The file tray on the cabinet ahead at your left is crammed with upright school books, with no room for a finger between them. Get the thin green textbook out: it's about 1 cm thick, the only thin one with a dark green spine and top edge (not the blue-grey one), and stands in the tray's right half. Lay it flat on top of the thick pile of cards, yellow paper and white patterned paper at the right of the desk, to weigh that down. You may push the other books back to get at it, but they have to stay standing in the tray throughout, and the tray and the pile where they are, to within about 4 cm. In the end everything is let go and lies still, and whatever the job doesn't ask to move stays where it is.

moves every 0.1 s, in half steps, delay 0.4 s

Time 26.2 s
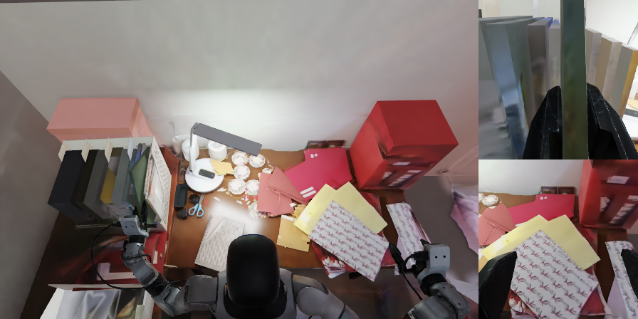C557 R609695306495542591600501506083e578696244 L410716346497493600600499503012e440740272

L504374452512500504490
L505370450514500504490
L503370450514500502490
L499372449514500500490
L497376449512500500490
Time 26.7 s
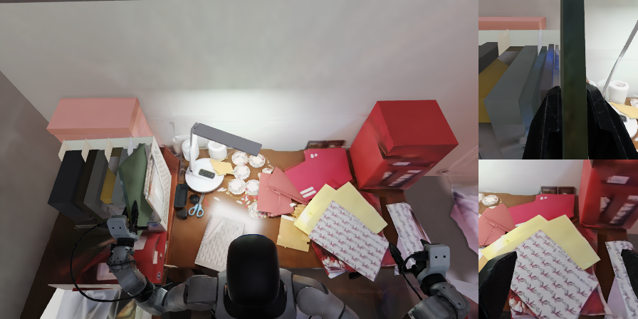C557 R609695306495542591600501506083e578696244 L411696338498496600600500502012e430729272

L499374447514500500490
L515380450514506502490
L530388454512512504490e502410472
L555426467507524509490
L578454476508536513490
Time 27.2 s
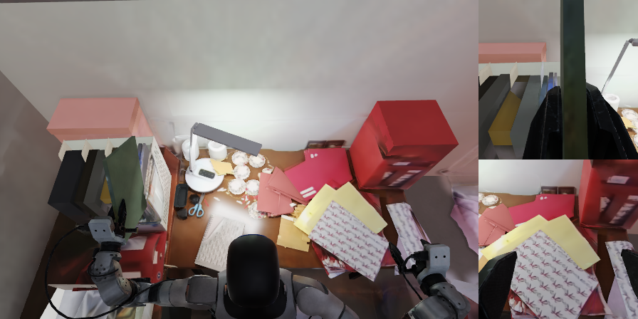C557 R609695306495542591600501506083e578696244 L412673329498495600600501502012e422711274

L563472480511530512490
L550490491508528515490
L537500495506530519490
L539502495509538523490
L543492494516540530490e501512474
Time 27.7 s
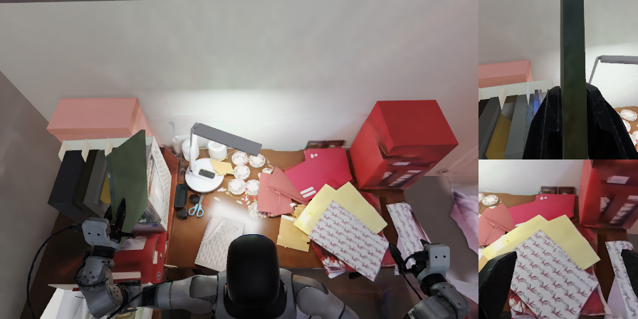C557 R609695306495542591600501506083e578696244 L423659323513494599599509487012e422697269

L537494493516538528490e501512478
L537498493514538528490
L543494492517542526490
L537500493515540526490
L538520499515534522490
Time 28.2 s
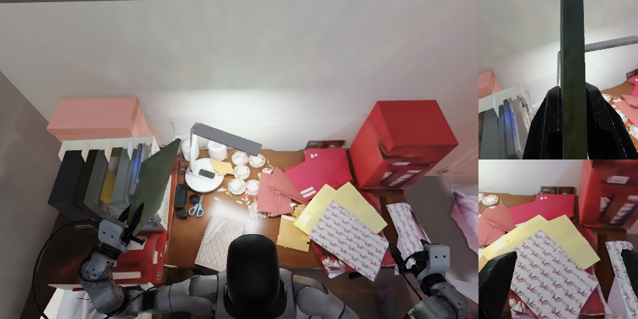C557 R609695306495542591600501506083e578696244 L433663322539500592590522462012e422699266

L544532502517532522490
L532526504516522514490
L537530507516522514490
L537534509518518513490
L543542510520520513490
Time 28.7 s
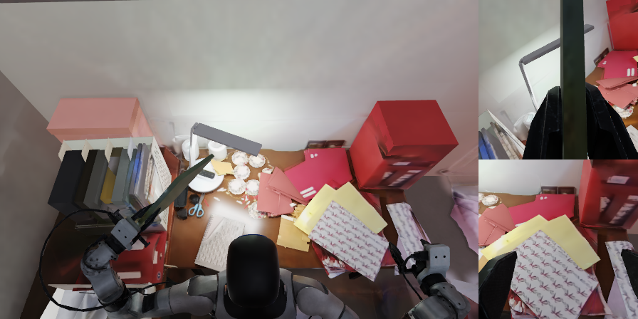C557 R609695306495542591600501506083e578696244 L443668322565507576568540439012e422701265

L549544511520522515490
L547544512522522513490
L543544514522520513490
L542544516522518513490
L544544516522518513490
